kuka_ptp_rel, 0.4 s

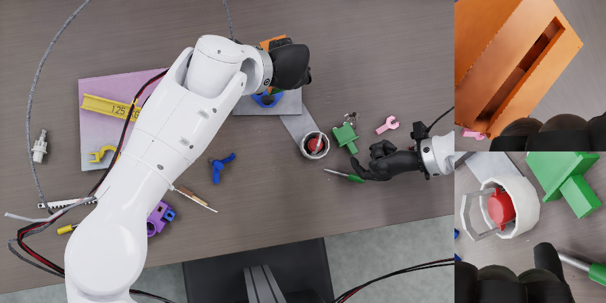R joints -65 -28 38 -76 -140 -7 -73, 383 -281 65, 27 9 -96, 21 -98 -4, 51, tips -3 -110 201, 4 -178 198, -3 -123 118, 10 -123 107, 23 -120 99. L joints 1 -84 17 -49 67 -41 25, 572 -91 250, 21 4 -98, 15 -99 -1, 52, tips -35 109 200, -30 173 200, -27 122 116, -12 121 111, 6 120 104. Camera 347 50 1167, 8 -1 -100, -16 -99 0

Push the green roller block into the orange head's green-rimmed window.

R: PTP_REL {A1 1.68, A2 -2.39, A3 -1.33, A4 3.61, A5 -3.73, A6 4.00, A7 -1.67}
R: GRIP(49.9)
L: GRIP(10.0)
